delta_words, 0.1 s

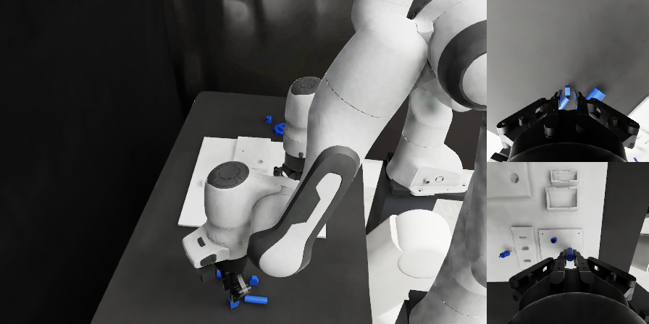R 142 827 859, 0 100 0, 99 0 -11, 15. L -24 817 554, 0 100 0, -45 0 89, 27. Camera 880, 0 64 77, 100 0 0

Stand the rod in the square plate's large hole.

R right 1 up 2 tipaway 0 close 15 L right 0 close 1
